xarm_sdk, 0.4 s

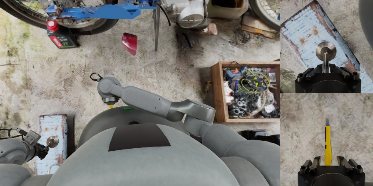R 262 130 55, 0 11 -99, 8 -99 -11, 42. L 19 426 156, -7 10 -99, -53 -84 -5, 17. Camera 120 10 1000, 18 -5 -98, -3 -100 4
right.set_servo_cartesian([261.9, 129.8, 54.6, -173.8, -0.6, 4.8])
right.set_gripper_position(371)
left.set_servo_cartesian([18.8, 425.6, 155.6, -177.2, 6.3, -32.1])
left.set_gripper_position(152)

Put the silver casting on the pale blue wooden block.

right.set_servo_cartesian([260.7, 131.1, 45.7, -173.8, -0.4, 4.6])
right.set_gripper_position(372)
left.set_servo_cartesian([18.1, 424.4, 151.2, -177.3, 6.3, -32.1])
left.set_gripper_position(0)
